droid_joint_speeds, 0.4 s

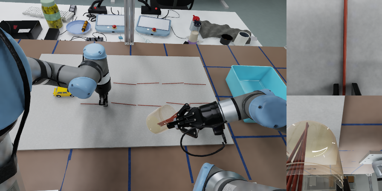R joints 60 -110 144 -82 -41 39, 289 -151 169, -1 87 -50, -100 -1 1, 4. L joints -103 -114 -113 -41 89 -103, 494 114 22, 1 0 -100, 100 -2 1, 18. Camera 4 2 711, 61 -9 -79, -5 -100 7

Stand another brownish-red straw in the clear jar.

[0.00, 0.00, 0.00, 0.00, 0.00, 0.00, 1.00, 0.00, 0.00, -0.01, 0.02, 0.00, 0.02, 1.00]
